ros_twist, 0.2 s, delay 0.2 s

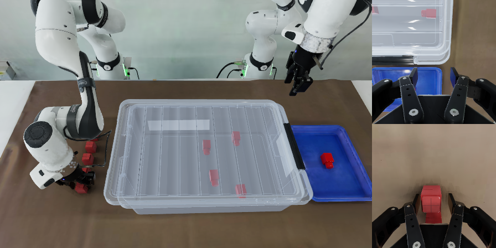R 701 -396 18, -1 0 -100, -1 -100 0, 56. L 482 335 304, 0 0 -100, -100 0 0, 56. Camera 1062 -44 886, -59 4 -80, 2 100 3

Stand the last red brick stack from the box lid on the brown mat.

right_twist: {linear: {x: 0.005, y: -0.079, z: 0.128}, angular: {x: 0.00, y: 0.00, z: 0.00}}
right_gripper: {position: 0.056}
left_twist: {linear: {x: 0.000, y: 0.000, z: 0.000}, angular: {x: 0.00, y: 0.00, z: 0.00}}
left_gripper: {position: 0.056}
